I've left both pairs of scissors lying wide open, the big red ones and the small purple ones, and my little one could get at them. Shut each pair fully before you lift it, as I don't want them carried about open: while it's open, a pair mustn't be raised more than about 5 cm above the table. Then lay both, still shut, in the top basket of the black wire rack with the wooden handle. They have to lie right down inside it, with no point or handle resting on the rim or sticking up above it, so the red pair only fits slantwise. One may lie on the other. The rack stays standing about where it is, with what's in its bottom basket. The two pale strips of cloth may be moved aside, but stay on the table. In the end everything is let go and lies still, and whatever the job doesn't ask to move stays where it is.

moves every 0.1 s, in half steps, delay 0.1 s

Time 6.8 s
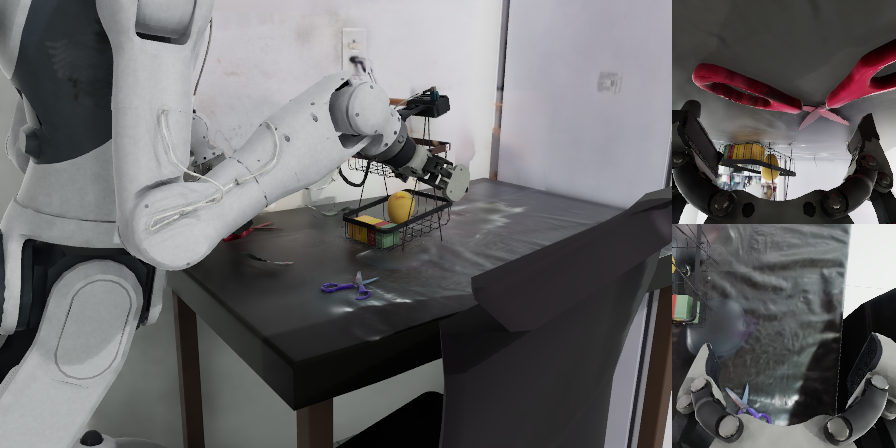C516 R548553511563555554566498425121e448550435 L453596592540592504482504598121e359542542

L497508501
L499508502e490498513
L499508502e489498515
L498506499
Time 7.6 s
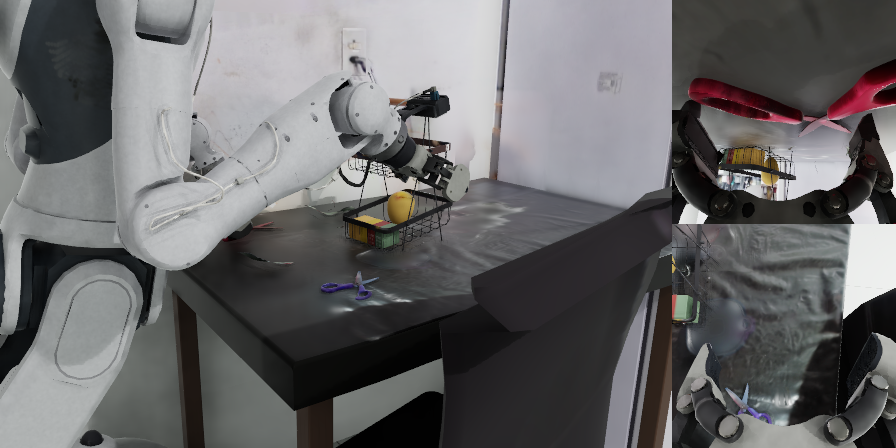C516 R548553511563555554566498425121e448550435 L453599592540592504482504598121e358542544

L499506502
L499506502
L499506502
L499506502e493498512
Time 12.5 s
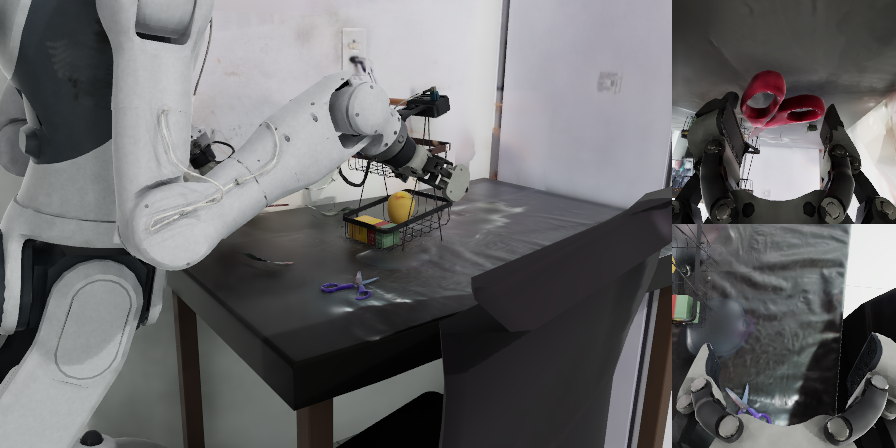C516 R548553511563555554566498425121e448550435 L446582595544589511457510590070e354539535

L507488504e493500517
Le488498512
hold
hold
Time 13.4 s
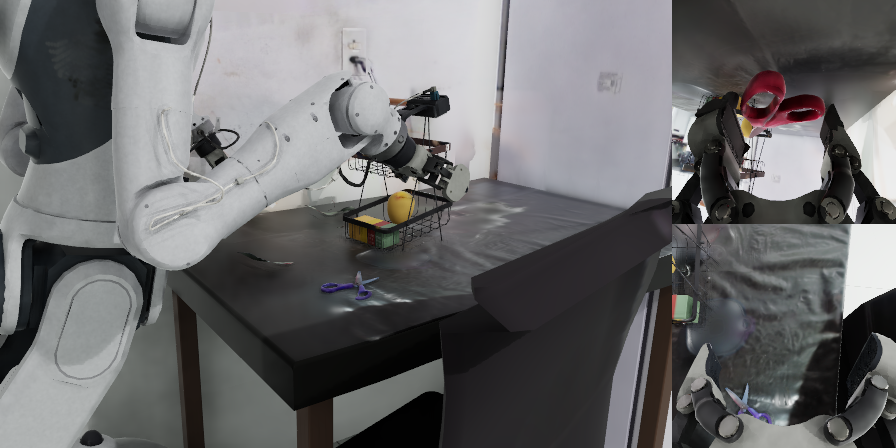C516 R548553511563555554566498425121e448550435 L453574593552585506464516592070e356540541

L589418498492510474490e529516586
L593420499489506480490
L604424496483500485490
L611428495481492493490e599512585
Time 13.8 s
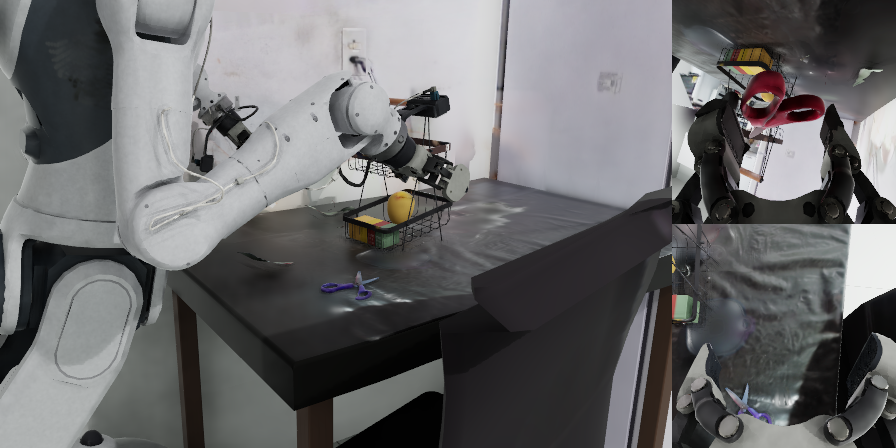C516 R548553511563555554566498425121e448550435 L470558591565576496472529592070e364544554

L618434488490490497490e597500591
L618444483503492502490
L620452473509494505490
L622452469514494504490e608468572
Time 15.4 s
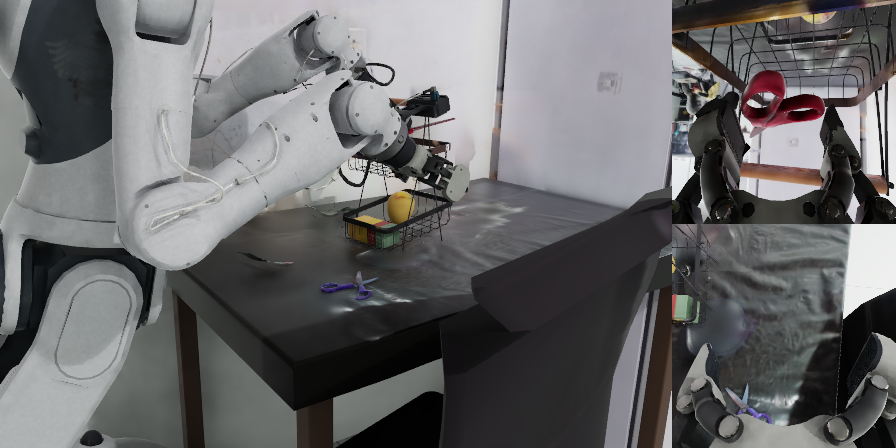C516 R548553511563555554566498425121e448550435 L535538578557578525451507587069e426525580

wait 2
L499502506
L498506511501500498490
L496508514
L494510510501500498490
L494510510
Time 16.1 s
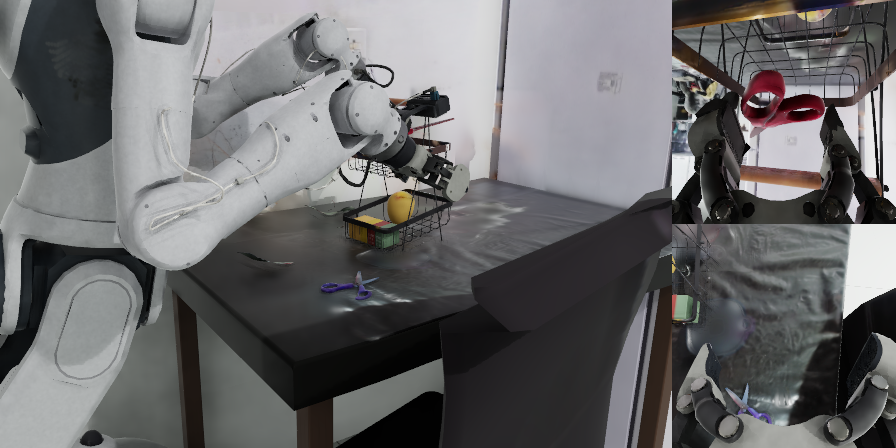C516 R548553511563555554566498425121e448550435 L535539580558577527451507587069e425525580

L492514507
L492514507
L492514507499498502490
L492514509
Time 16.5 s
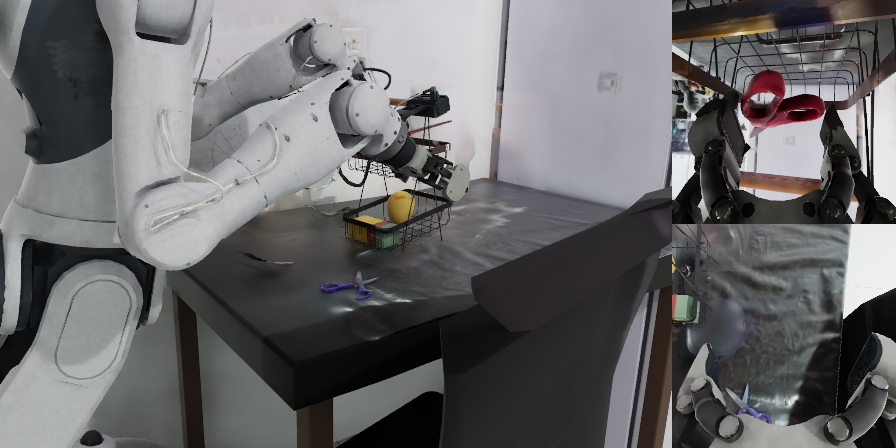C516 R548553511563555554566498425121e448550435 L534541582558577527451507587069e423527580

L493514508
L494516506501500503490
L495518501501500505490
L495520501500500507490
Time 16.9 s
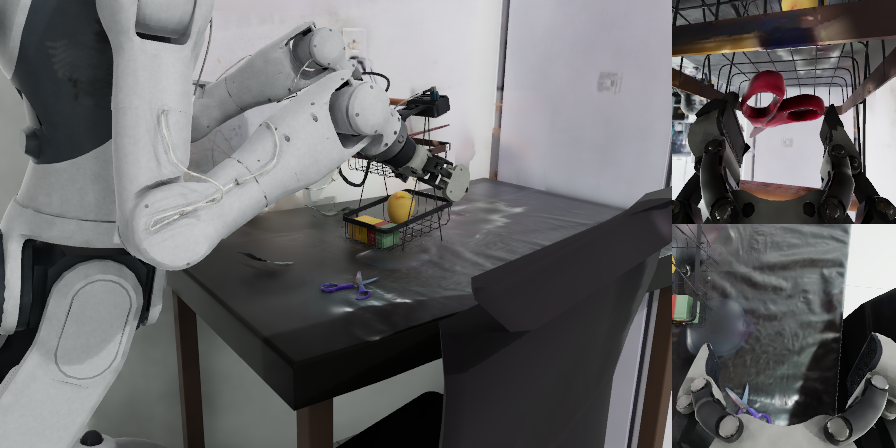C516 R548553511563555554566498425121e448550435 L533544583556578528450505586069e422527580

L496518500499500506490
L498514499500500504490
L498510499
L498510499500500504490
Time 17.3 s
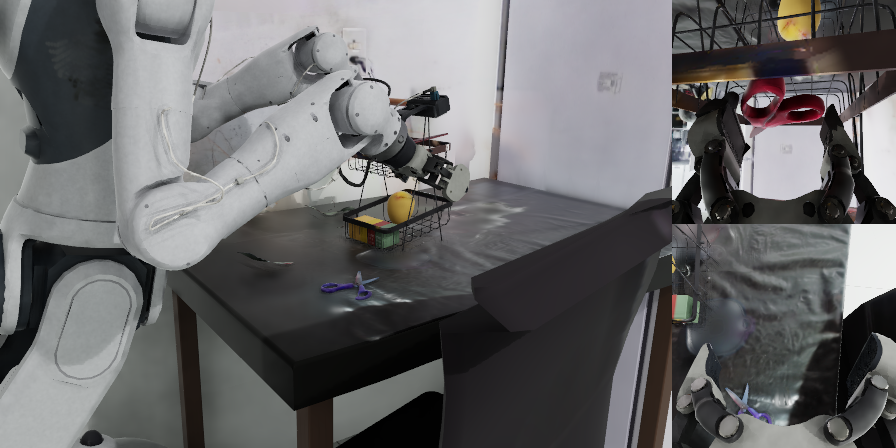C516 R548553511563555554566498425121e448550435 L533546583554579528449504586069e422527580

L498512499499498506490e505492507
L499514497500500507490e506492506
L498514499501500505490
L498514499500500504490
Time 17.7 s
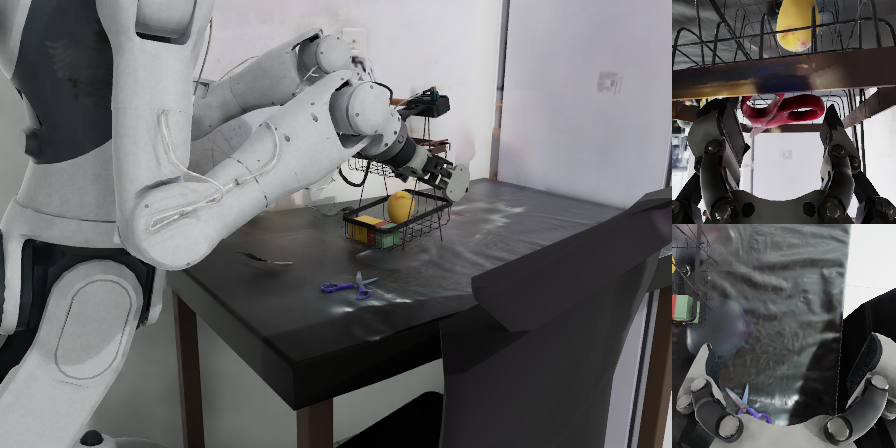C516 R548553511563555554566498425121e448550435 L533549583551581529448502586069e423526581

L498514499499500506490
L498516499499500506490
L501514498499500506490
L499516497499500506490
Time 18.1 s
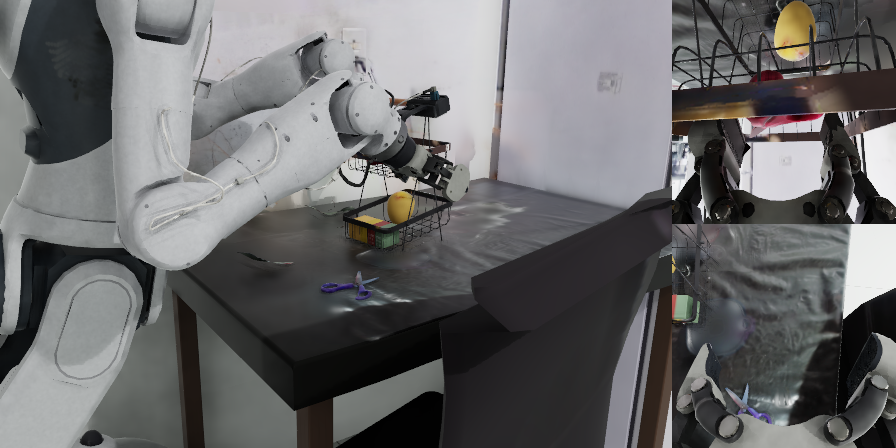C516 R548553511563555554566498425121e448550435 L533552583548583529448500585069e424526580

L499510497
L500512496500500504490
L500514496500500507490
L499514497500500507490
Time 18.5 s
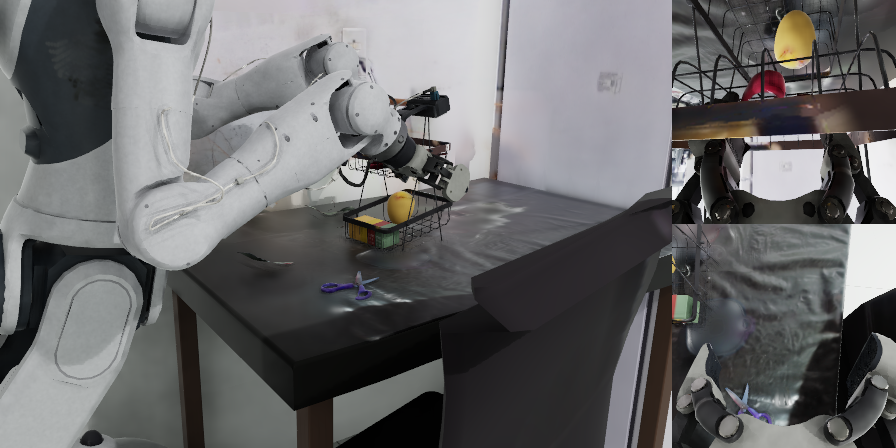C516 R548553511563555554566498425121e448550435 L533555583544585529448498585069e425525579

L500506500
hold
hold
hold
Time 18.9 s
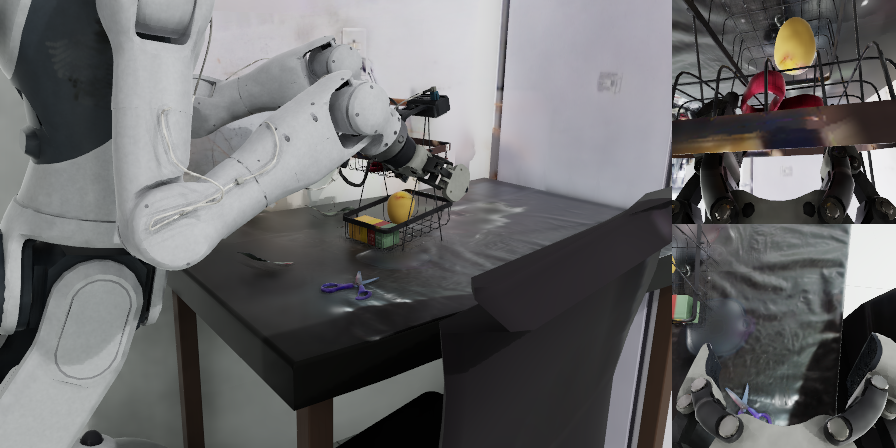C516 R548553511563555554566498425121e448550435 L533556583543586529447497585069e426525579

L500500500500500500514
L500500500500500500511
L500502500500500500508
hold
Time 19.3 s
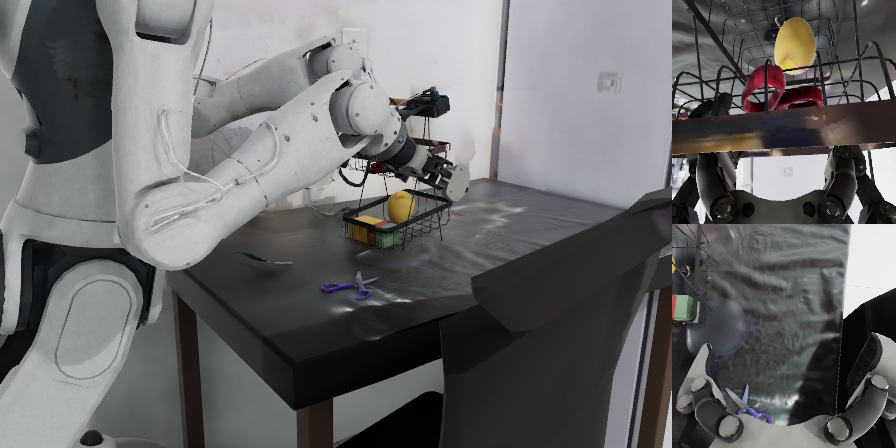C516 R548553511563555554566498425121e448550435 L533556583543586529448497585079e426525579

hold
hold
R493498496509500496500 L500484500500500493500
R485498494520502493500 L499468502498502487500
R470502485536504491500 L498456503498502483500
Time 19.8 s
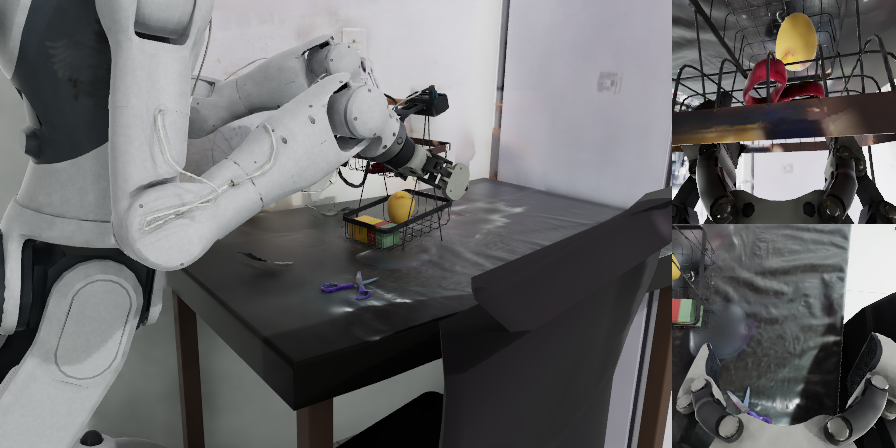C516 R547552511565551557566500425121e444549434 L533554583546584529448499585079e425525580

R460502481548504489500 L496452502500502479500
R449510473561504494500 L496446502499502481500
R444510470572504496500 L495444504498500483500
R444516465579502504500 L472442512488492477540
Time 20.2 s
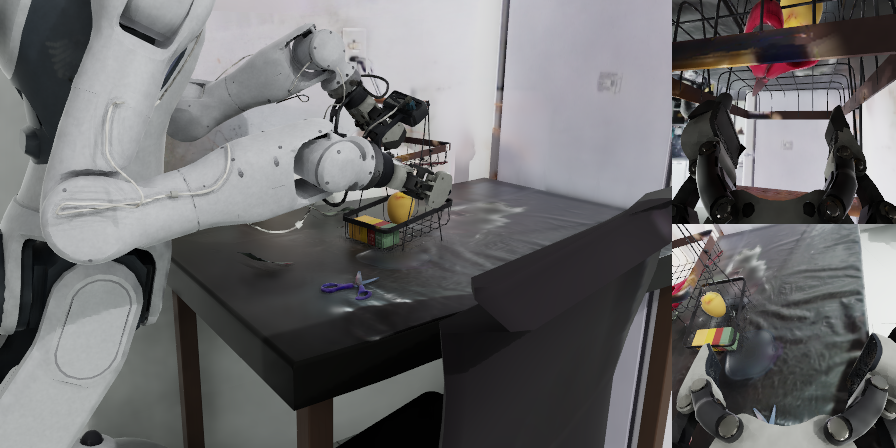C516 R539547509569517571567524429121e425545429 L533542583557577528450506586079e420528582

R445516471584496512500 L449444516478486471540
R455512474584490523500 L423462534461476459528
R458510480584484535500 L408476543448470451509e371588423
R469506489578478545500 L394500552440470451500e368584377
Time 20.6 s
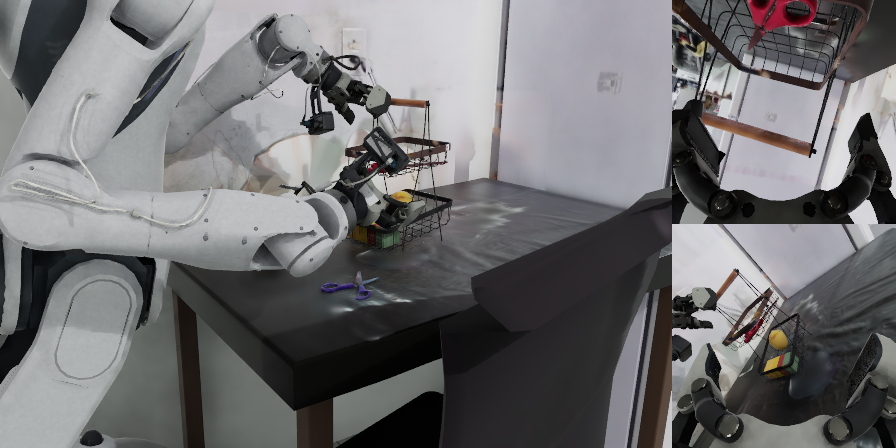C516 R529547503565477572564568464121e415541428 L522530588573565521446537575119e406535579

R477508500572472551500 L393506549438472452500
R483504509562468557500 L404512546445478463500
R489504515554466562500 L419510541454482471500
R486506515549466568500 L442508531470488480500
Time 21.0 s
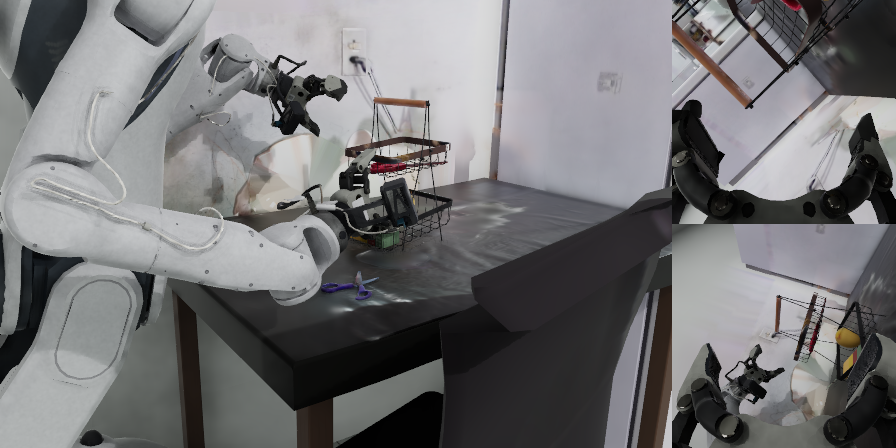C516 R526548501565466568531593518121e420540420 L502529598588545511455578544120e386546557

R485510517545466575500 L459506523480492486500e485500447
R482516515536472581500 L480502511490496494500e497500470
R481522512529478586500 L491504504
R479530509515488585500
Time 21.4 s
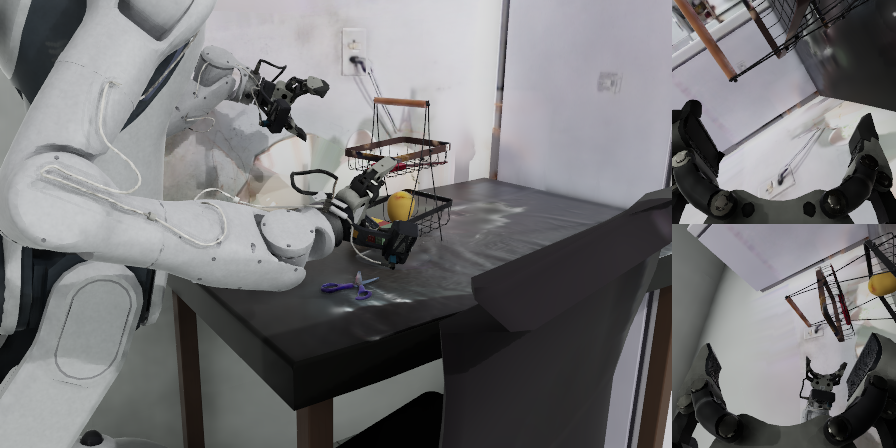C516 R524553505566483573469583547121e423536412 L495530602591539510460586532120e382546547

R479536504504496585500
R477538500493502579500
R478538499484506572500
R480540498476510565500
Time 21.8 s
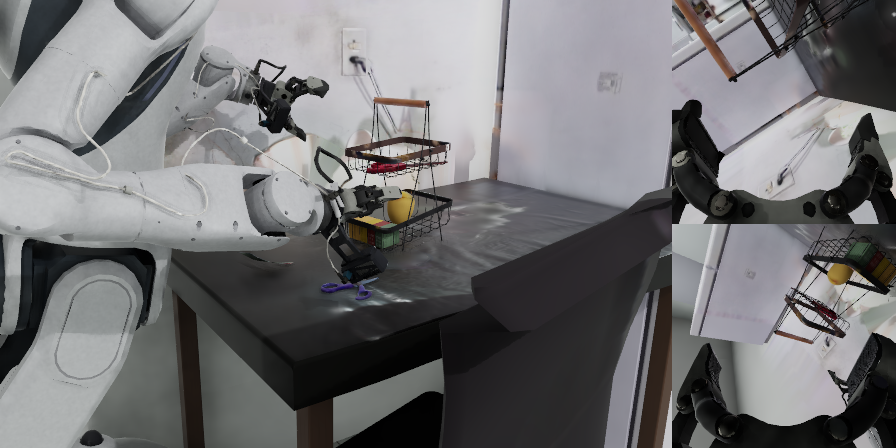C516 R518565506563525574426548547121e418533410 L495530602591539510460586532120e382546547

R482540499472512560500
R485542503471516557500
R485544505471518557500
R484548512472518553500
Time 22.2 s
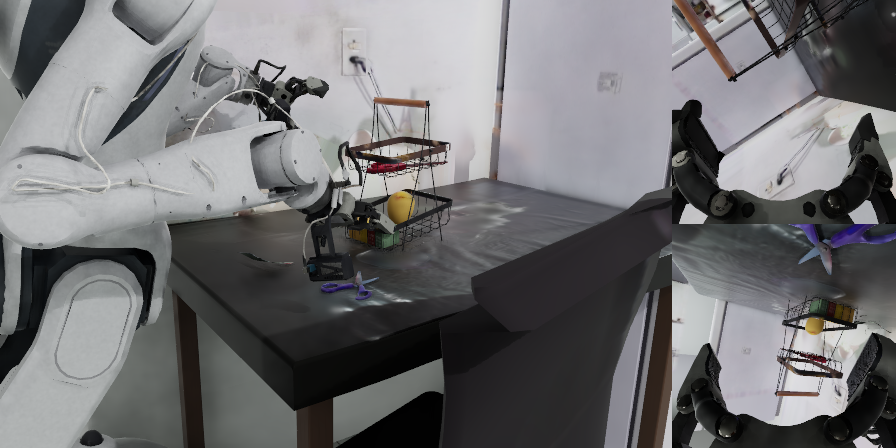C516 R512578503547568556414520547121e418539421 L495530602591539510460586532120e382546547

R490552513473518547500e554546589
R492556514479516536500e545530566
R496556511483512525500
R494548506489506515500
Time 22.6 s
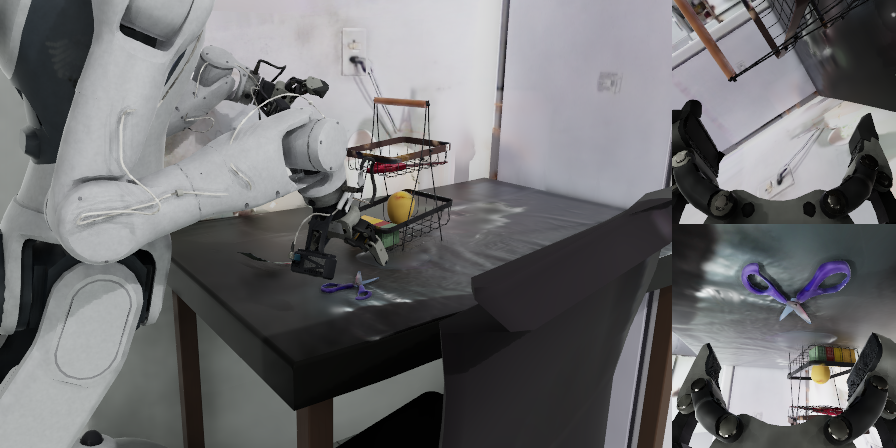C516 R508589503528589536417503556121e426547436 L495530602591539510460586532120e382546547

R497536505496502507500
R501520503
R501506503
hold
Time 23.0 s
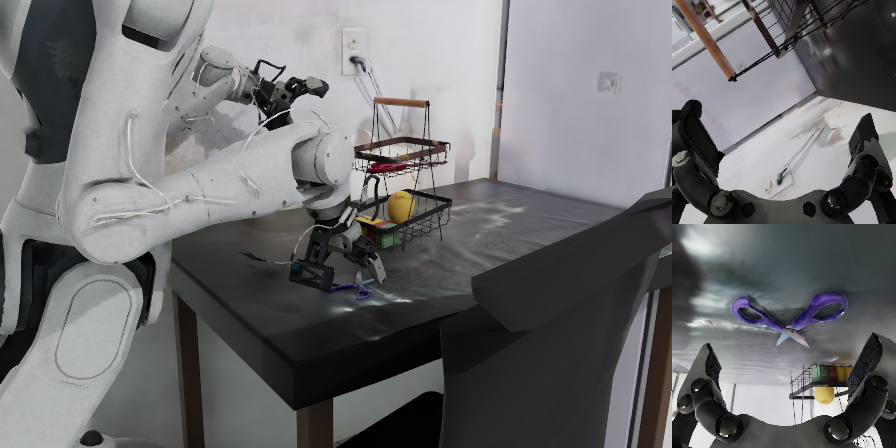C516 R507596504524592532418501557121e428548439 L495530602591539510460586532120e382546547

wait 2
R501512505502498501500
R501524510503496502500
R500528504502496501495
R501524498500500500495
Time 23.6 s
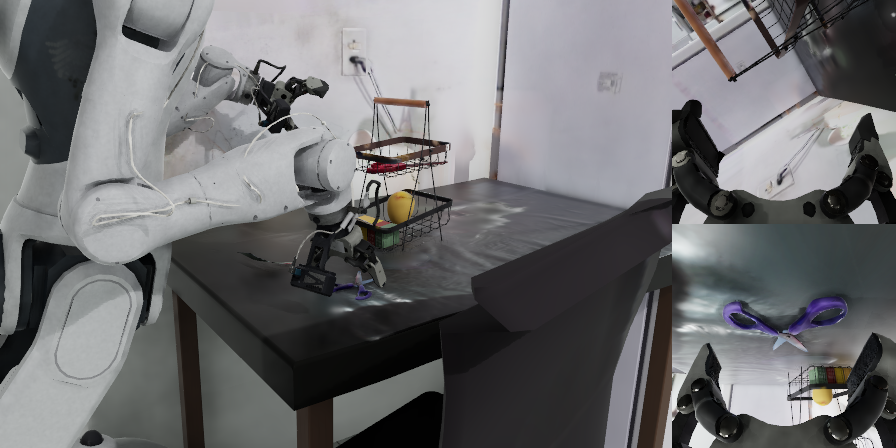C516 R508598505523591534417500556121e428548440 L495530602591539510460586532120e382546547

R500520496500500500492
R499516495499500502494
R500506493499500502481
R499498495500500500483
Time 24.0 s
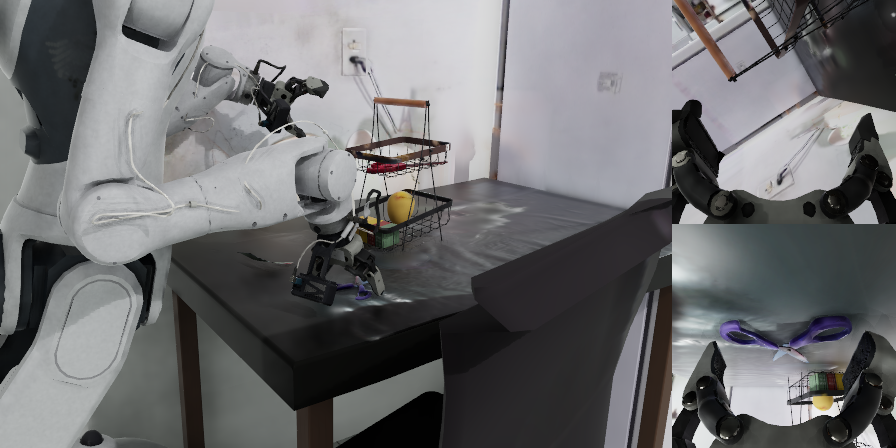C516 R508601505522591534417499556107e428548439 L495530602591539510460586532120e382546547

R499494495500500500474
R499494495500500500482
R499496495500500500474
R498498496498500499482
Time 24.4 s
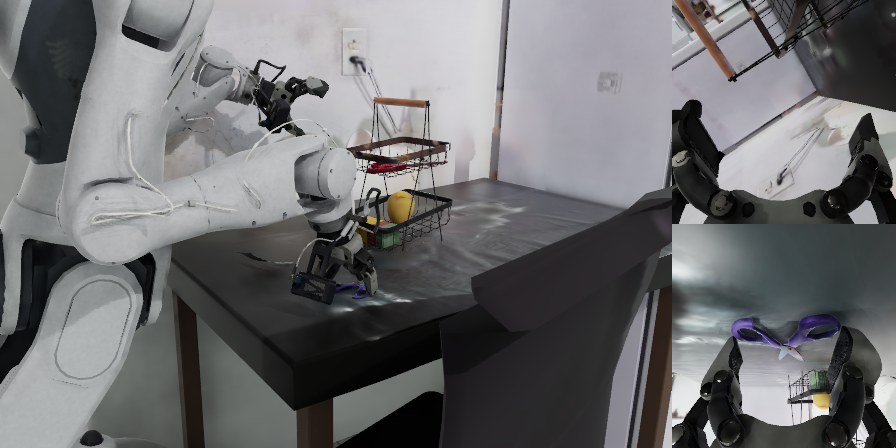C516 R507600505523591535417499556080e428548439 L495530602591539510460586532120e382546547

R498498496498500499461
R498498496500500500469
R498500496499500502480
R499500497499500502484
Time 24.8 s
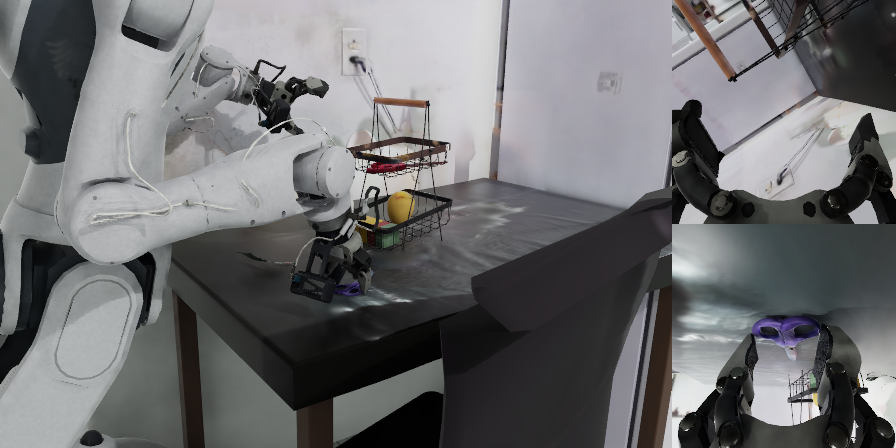C516 R507600504523591534417500556054e428548439 L495530602591539510460586532120e382546547

R501500498500500500484
R501500498500500500484
hold
hold
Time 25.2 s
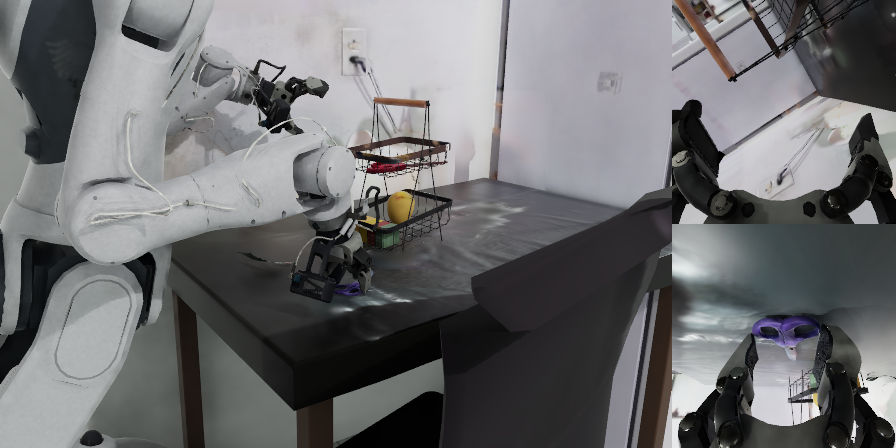C516 R507600504523591534417500556054e428548439 L495530602591539510460586532120e382546547

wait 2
R499484502
R501468503
R504438516506496497490
R503420527509494496490
R504424533511494497490
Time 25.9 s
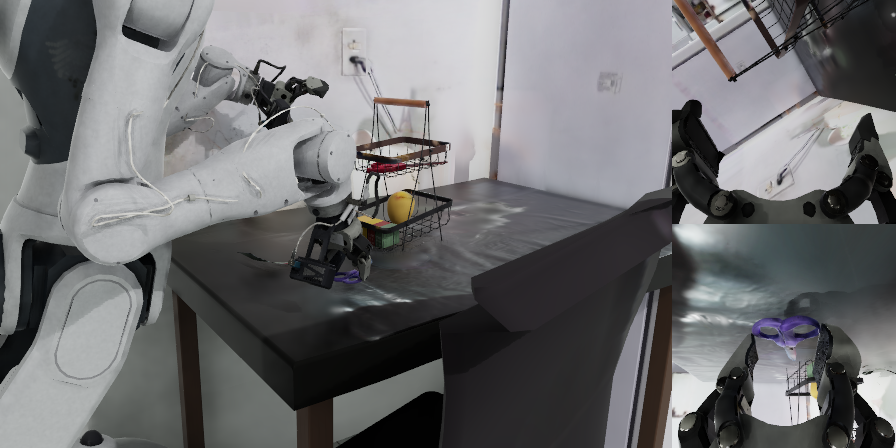C516 R507592505522591535416499555054e429548440 L495530602591539510460586532120e382546547

R506434538512494495490
R505462524506496497490
R500484512e511502497
R500496504e507500492
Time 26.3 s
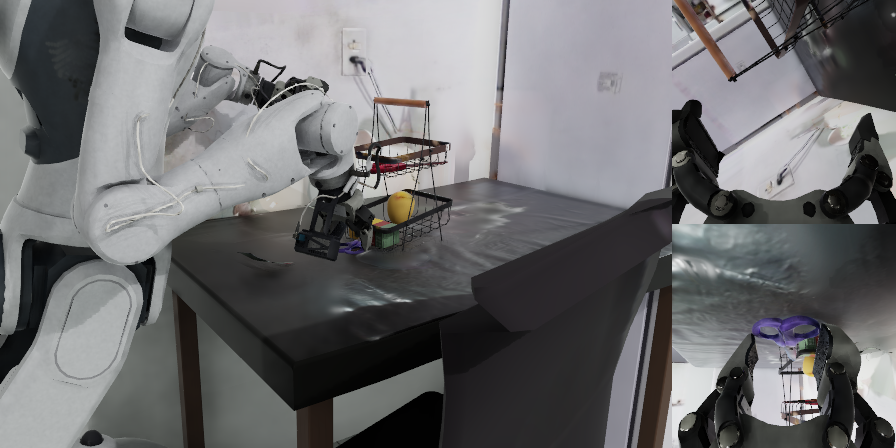C516 R508582510522589541415498552054e431549443 L495530602591539510460586532120e382546547

hold
R500498504
R500498504
hold
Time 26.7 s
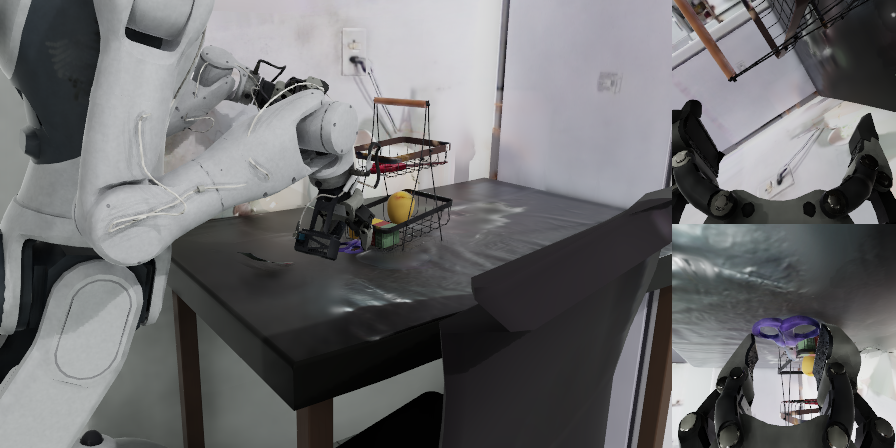C516 R508582510522589541414498551054e432549442 L495530602591539510460586532120e382546547

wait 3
R501474522508496498490
R503450543514494496490
R506424569518488492490
R508412586523484488490e553508520
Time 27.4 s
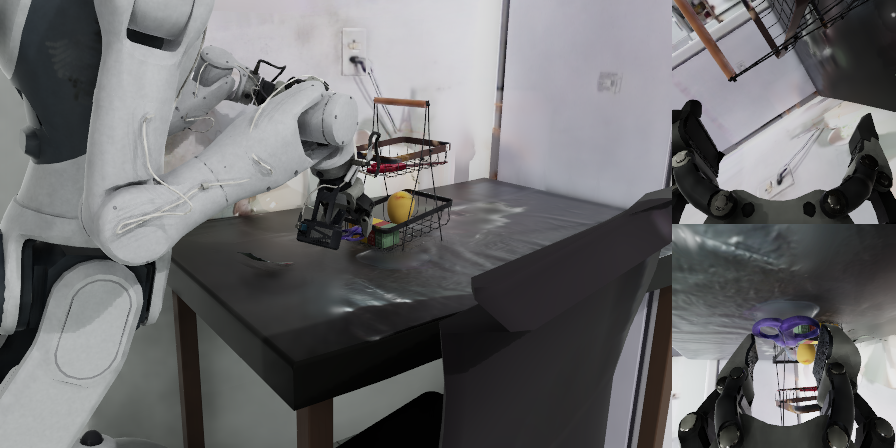C516 R508575516522585547413496549054e435550444 L495530602591539510460586532120e382546547

R514404596522482485490e570508522
R519406594516482481490
R525410600511486481490
R526414606507490483490
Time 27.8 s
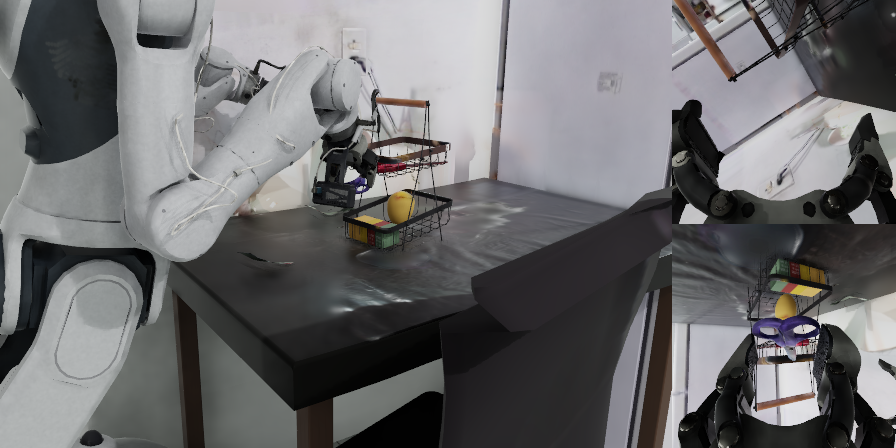C516 R511557536524576561407499538054e450550451 L495530602591539510460586532120e382546547

R533424610497500494490e726444502
R543434608487508502490e776388499
R570452594472520504490e763330533
R584458590467528509490e688310582
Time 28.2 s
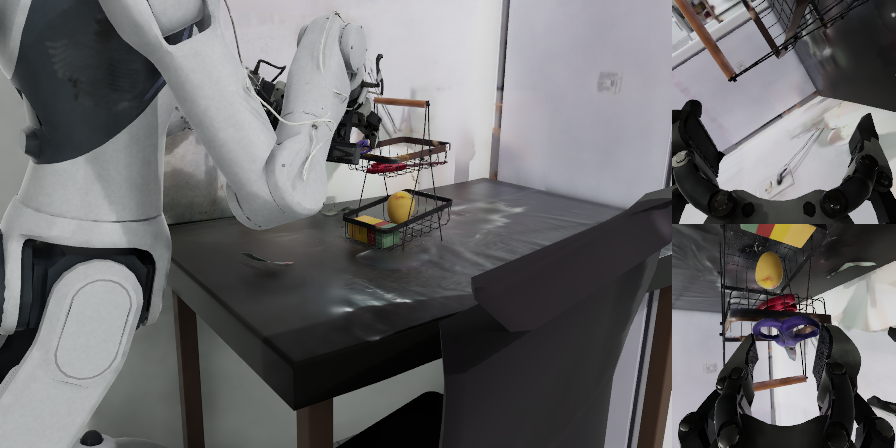C516 R514544559523577559408497539054e484538457 L495530602591539510460586532120e382546547

R575468583473528507490
R559476574479524504490
R522502554489512507490e508438565
R511512537494506503490
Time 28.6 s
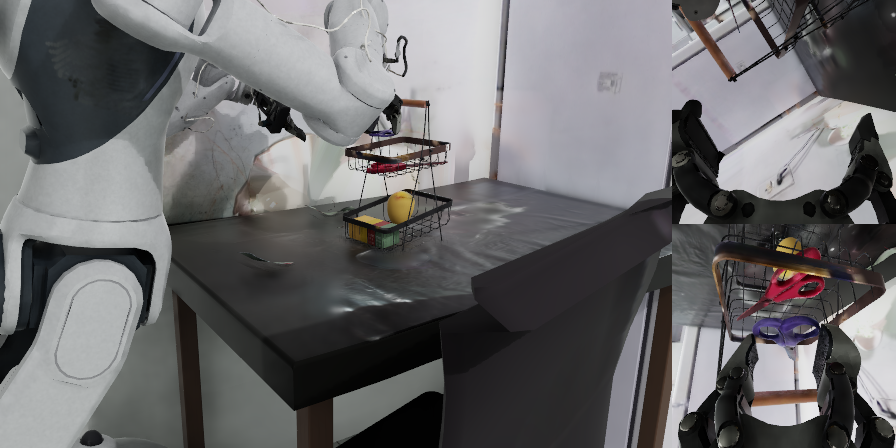C516 R526540574526588541417499555054e505513473 L495530602591539510460586532120e382546547

R505512515
R499504506
hold
hold
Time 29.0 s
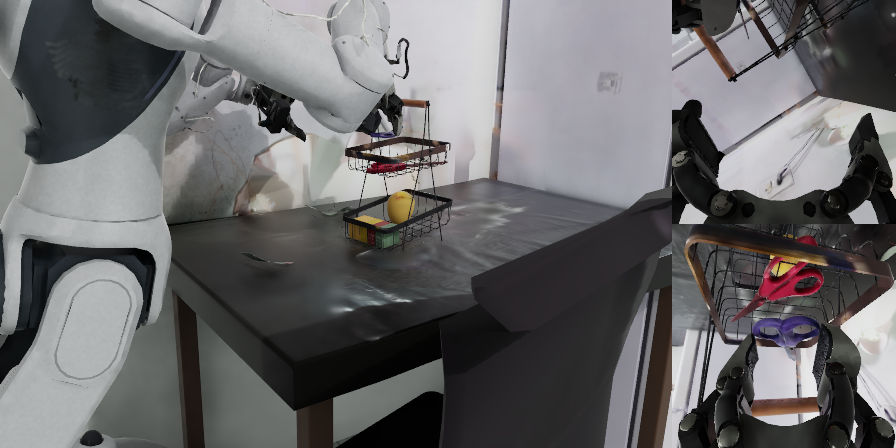C516 R527541577526589538418499557054e504509478 L495530602591539510460586532120e382546547

hold
R501508505500502500490
R502516508499504497490
R500528512498506496490
R496536514497508498490e500488512
R496538511497506498490e502488508
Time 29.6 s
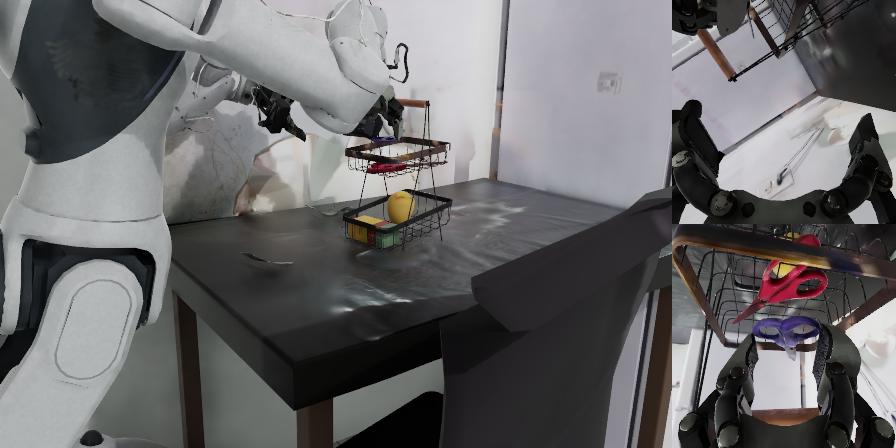C516 R527546580529589537421500561054e503509480 L495530602591539510460586532120e382546547

R503534506498506496490
R500534504499506497490
R497538505
R496532502498502499490
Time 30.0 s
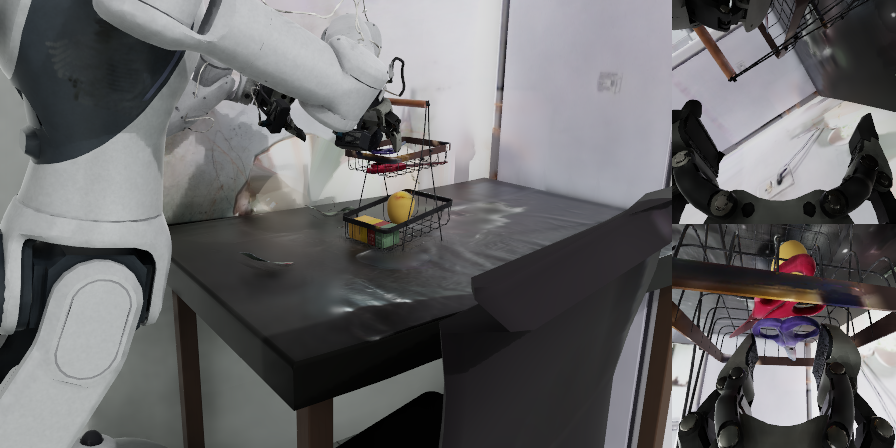C516 R528552581533588535423503564054e503509481 L495530602591539510460586532120e382546547

R497526501e500500500
R497514501e503496499
R502506497
R504502498
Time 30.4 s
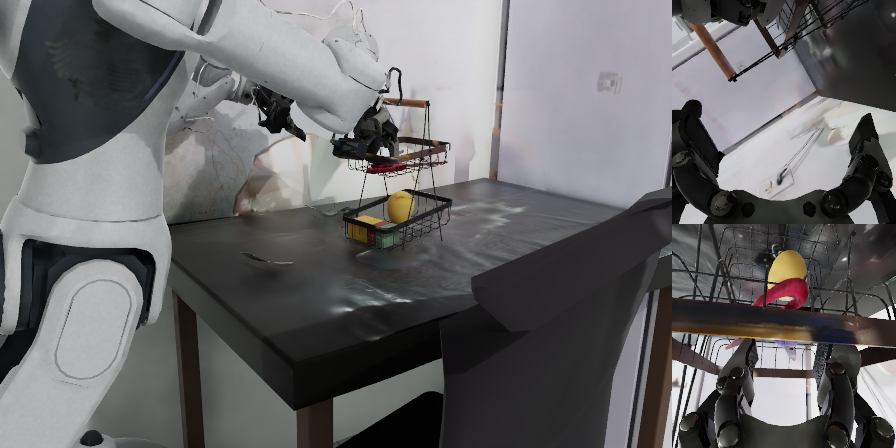C516 R527555581533588534423504564054e502510481 L495530602591539510460586532120e382546547

hold
hold
R501500498500502500514
R501500498500502500511
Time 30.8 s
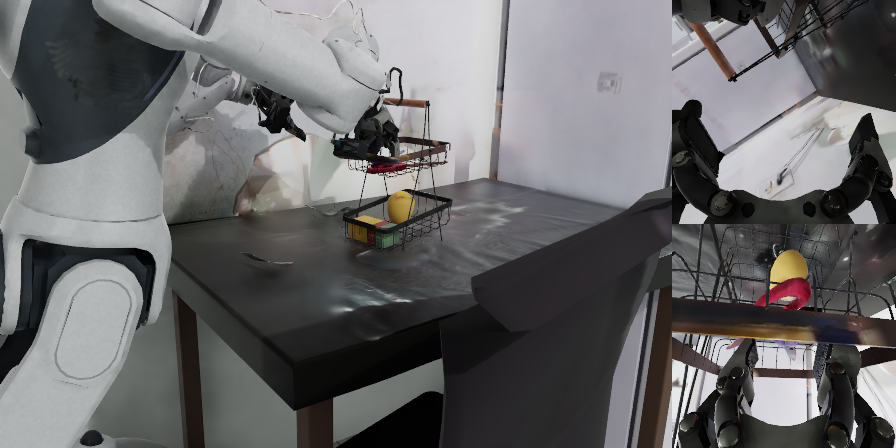C516 R527556581533588534423504564055e502510481 L495530602591539510460586532120e382546547

R501500498500500500508
hold
hold
hold
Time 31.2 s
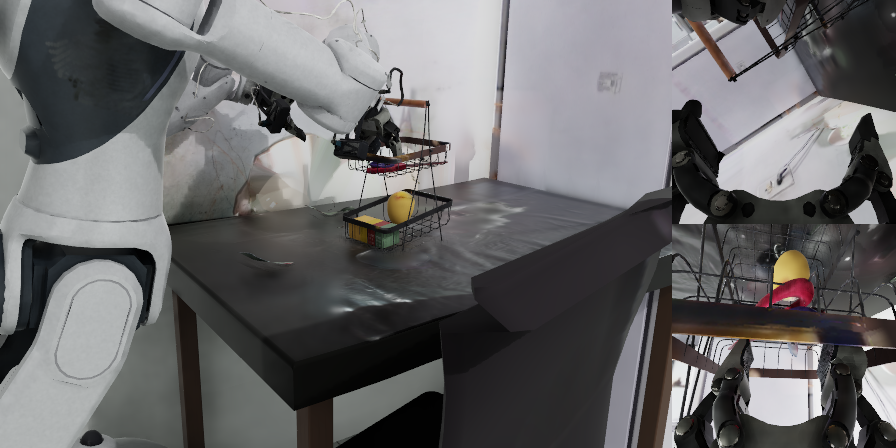C516 R528556581533588534424504564063e503510481 L495530602591539510460586532120e382546547

R498482499499498502500
R498466496499496502500
R502446492502494504500
R502440485503490506500
R503436467506486506540
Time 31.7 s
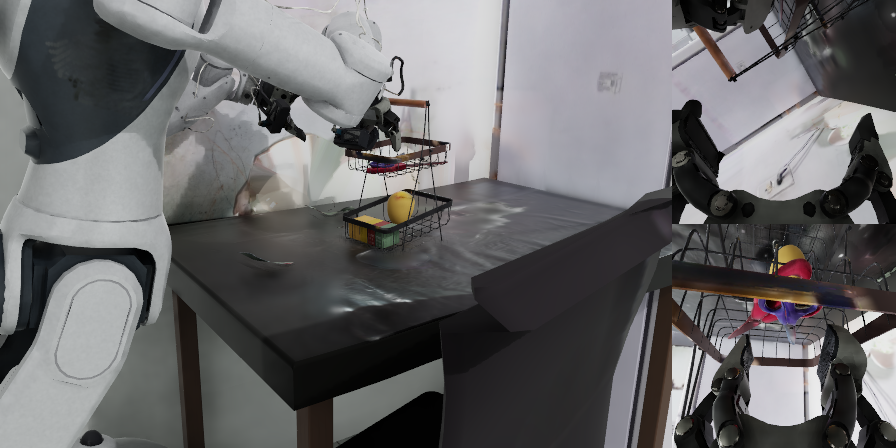C516 R527547579528589535420501560063e506506477 L495530602591539510460586532120e382546547

R499436453507484504540e539474437
R502456434508486502540e539478416
R506470422506486497526
R504490433503490499515
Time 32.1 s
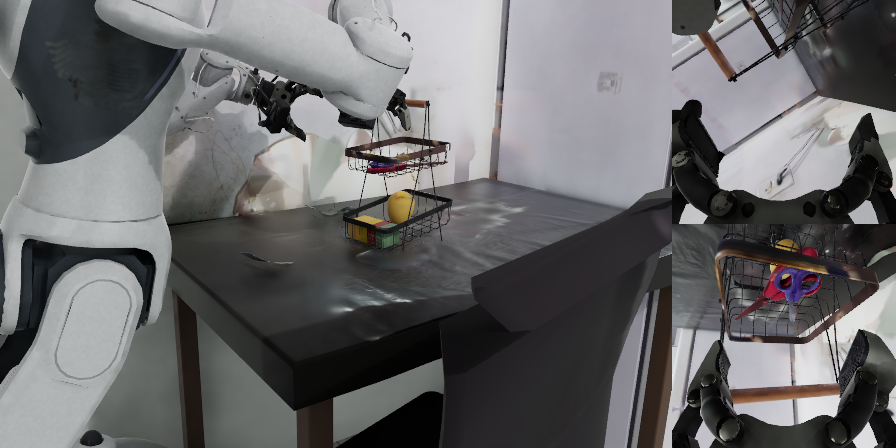C516 R526538570522588542414497551110e511503468 L495530602591539510460586532120e382546547

R502496453502494501505
R501500475e509486468
R501500491e509484484
R504498498
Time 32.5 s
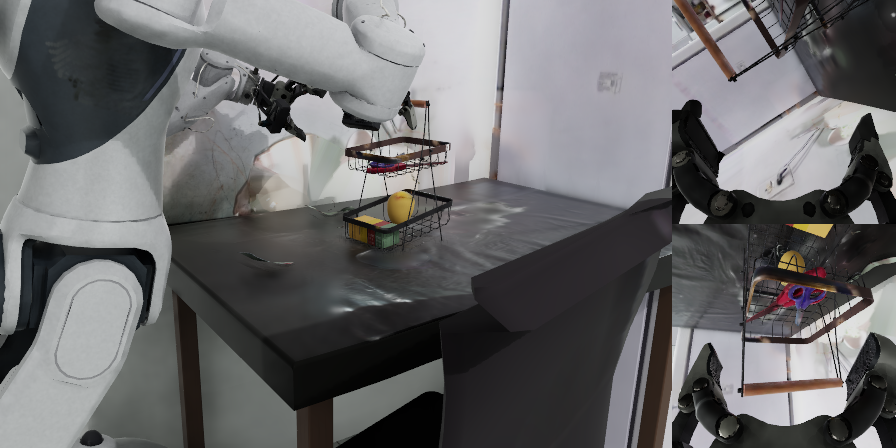C516 R526537562520587544412496548119e514503457 L495530602591539510460586532120e382546547

hold
hold
hold
hold
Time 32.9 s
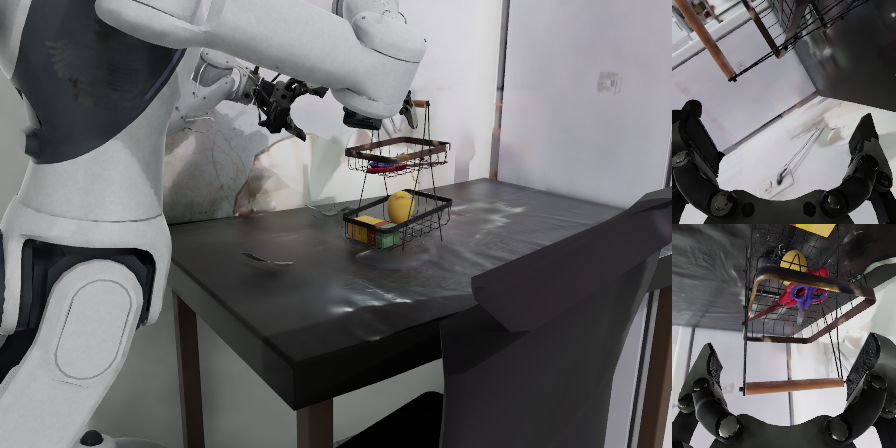C516 R526537562521587544412496548119e514502457 L495530602591539510460586532120e382546547

hold
hold
hold
hold
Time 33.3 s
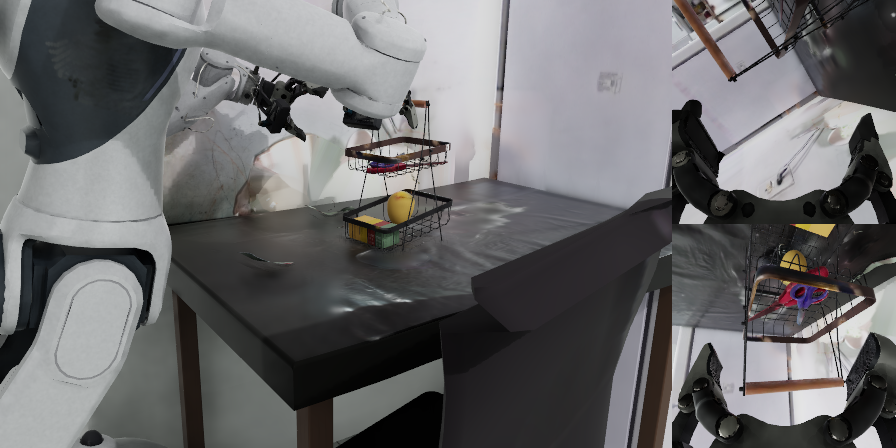C516 R526537562521587544412496548119e514502457 L495530602591539510460586532120e382546547

hold
hold
hold
hold
